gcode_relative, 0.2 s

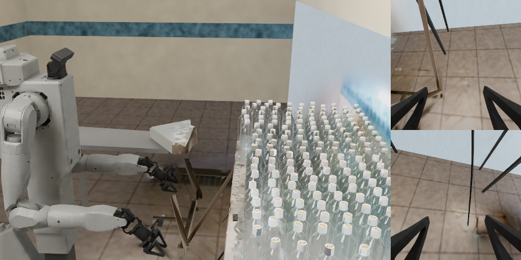R 586 -305 -97, 77 -12 -63, 0 -98 19, 89. L 590 273 -98, 76 7 -64, -2 -99 -13, 89. Base. Camera 789 -1784 992, -4 94 -34, 100 4 0

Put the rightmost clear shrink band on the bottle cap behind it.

T2 G91 G1 X0.0 Y0.0 Z0.0 A0.0 B0.0 C0.0 S88.8
M100 (base) 6.8 0.9 1.2
